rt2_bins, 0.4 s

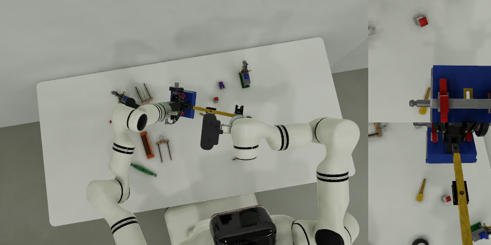R 371 -120 322, 32 -15 -93, 88 -33 36, 10. L 468 35 220, 17 -48 -86, 88 -33 36, 22. Camera 222 81 1385, 16 -3 -99, -25 -97 -1

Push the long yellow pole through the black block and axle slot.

0 131 132 125 128 128 129 255 128 128 128 128 128 128 255
